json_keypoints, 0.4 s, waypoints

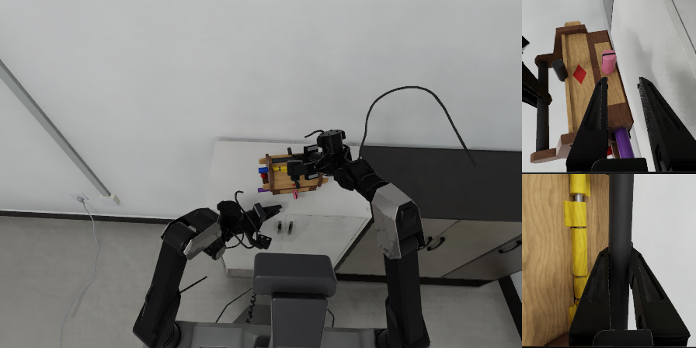R 484 -43 181, 57 58 -58, 65 10 75, 16. L 353 10 80, 48 -86 -17, -3 18 -98, 25. Camera -84 50 927, 56 2 -83, 3 -100 0
{"right": {"points": [414.9, -112.8, 249.8, 471.8, -44.5, 167.1, 495.4, -40.8, 194.3]}, "left": {"points": [295.5, 113.6, 101.1, 352.1, 14.4, 57.9, 353.6, 6.2, 102.5]}}

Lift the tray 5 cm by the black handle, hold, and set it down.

{"right": {"points": [415.2, -112.0, 249.1, 477.5, -43.1, 172.5, 490.5, -41.0, 187.5]}, "left": {"points": [295.6, 113.5, 101.5, 352.2, 14.4, 57.9, 353.8, 6.1, 102.8]}}
